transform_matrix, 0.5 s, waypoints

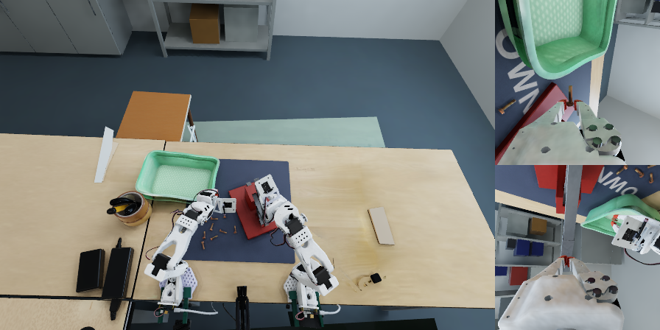R 200 -47 198, 72 45 -54, -54 84 -2, 0. L 258 91 104, 74 -30 -60, 62 -2 78, 9. Camera -103 -3 871, 52 -1 -85, 2 -100 2
right matrix: -0.440 -0.540 0.717 0.200 -0.306 0.841 0.446 -0.047 -0.845 -0.023 -0.535 0.198; gripper: 0.000
left matrix: 0.247 0.620 0.745 0.258 0.954 -0.020 -0.299 0.091 -0.171 0.784 -0.597 0.104; gripper: 0.009

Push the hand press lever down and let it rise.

right matrix: -0.441 -0.540 0.717 0.200 -0.306 0.841 0.446 -0.047 -0.844 -0.023 -0.536 0.198
left matrix: 0.061 0.697 0.715 0.297 0.987 0.066 -0.149 0.135 -0.151 0.714 -0.684 0.096; gripper: 0.000
